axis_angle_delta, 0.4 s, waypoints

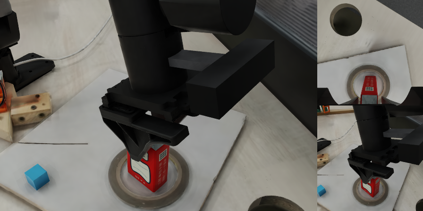R 336 -31 75, 27 -4 -96, -14 -99 1, 42. Camera 490 -256 358, -40 66 -64, 85 53 1

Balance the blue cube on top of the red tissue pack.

position: -0.1 0.0 3.1; rotation: -0.28 0.96 0.00 0.7; gripper: 5.5
